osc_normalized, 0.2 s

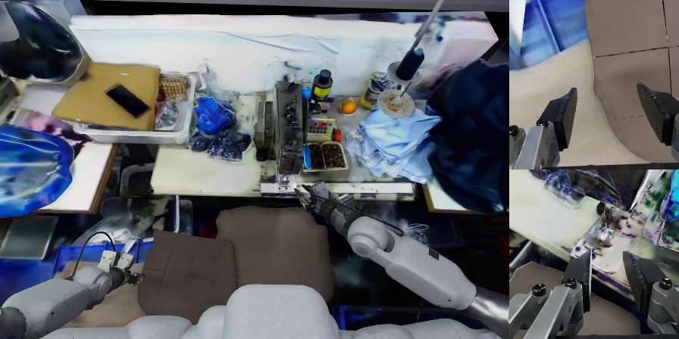R 461 -113 201, 68 43 -59, 54 -84 0, 30. L 204 463 -44, 20 -4 -98, -19 -98 0, 51. Camera 55 37 1089, 47 0 -88, 3 -100 1

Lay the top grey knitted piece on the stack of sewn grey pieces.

[0.000, 0.000, 0.000, 0.000, 0.000, 0.000, 0.41, -0.010, 0.016, -0.047, 0.002, 0.001, -0.013, -0.07]
